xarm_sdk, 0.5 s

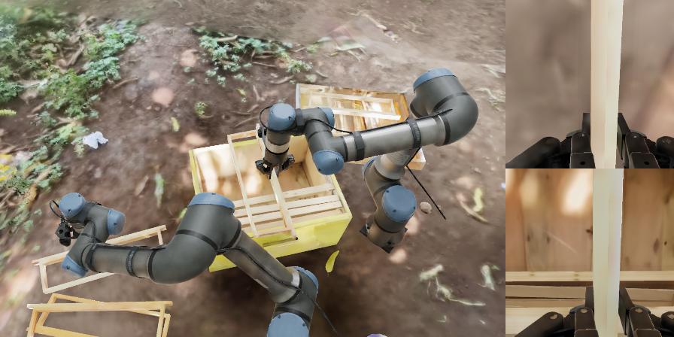R 374 -50 280, 7 -2 -100, -54 -84 -2, 23. L 726 502 54, 5 -1 -100, 88 -47 5, 23. Camera -124 580 1349, 42 -44 -79, -73 -69 0
right.set_servo_cartesian([374.1, -50.3, 279.9, -178.8, -3.7, -32.6])
right.set_gripper_position(221)
left.set_servo_cartesian([725.5, 502.1, 53.9, 177.1, -1.0, 62.3])
left.set_gripper_position(225)

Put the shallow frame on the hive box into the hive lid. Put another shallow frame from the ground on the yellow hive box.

right.set_servo_cartesian([383.4, -166.6, 327.0, -177.6, -2.6, -53.6])
right.set_gripper_position(8)
left.set_servo_cartesian([696.0, 460.7, 184.0, 177.6, -2.2, 43.2])
left.set_gripper_position(4)
